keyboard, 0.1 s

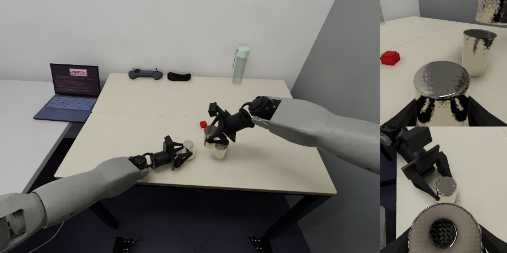R 78 532 453, -69 71 14, 21 0 98, 56. L -11 660 473, 87 15 46, 47 -1 -88, 51. Camera 705, 0 73 68, 100 0 0

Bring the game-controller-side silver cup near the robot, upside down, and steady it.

R> a1 f1 x6 L> w1 x10
